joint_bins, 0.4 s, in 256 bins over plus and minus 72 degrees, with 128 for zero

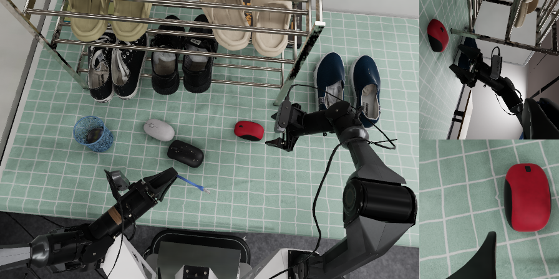R joints -2 114 -70 45 57 -110, 374 -188 67, 9 58 -81, 98 -17 -2, 80. L joints -74 59 -8 -42 -52 -72, 187 74 215, 73 -67 -10, 16 3 99, 6. Camera 75 -18 869, 30 2 -95, 10 -100 1

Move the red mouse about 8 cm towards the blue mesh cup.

132 134 129 133 121 124 205 128 128 128 128 128 128 0
